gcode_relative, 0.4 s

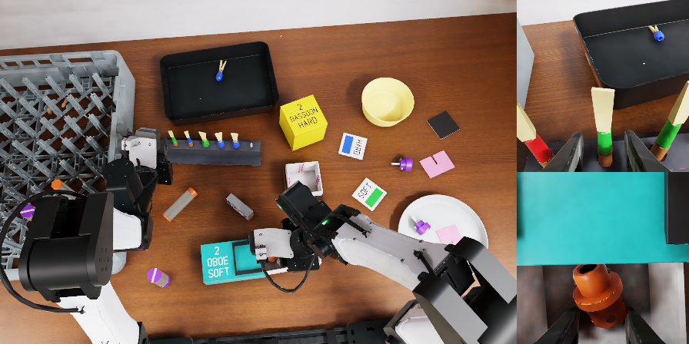R 182 -38 19, -1 40 -92, 100 3 1, 29. L 440 210 59, 92 -20 -34, -21 -98 0, 27. Camera 21 11 915, 36 -2 -93, -8 -100 -1

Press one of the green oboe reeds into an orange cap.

T1 G91 G1 X-0.7 Y-0.5 Z-0.3 A0.0 B0.2 C0.0 S17.2
T2 G91 G1 X0.0 Y0.0 Z0.0 A0.0 B0.0 C0.0 S13.3
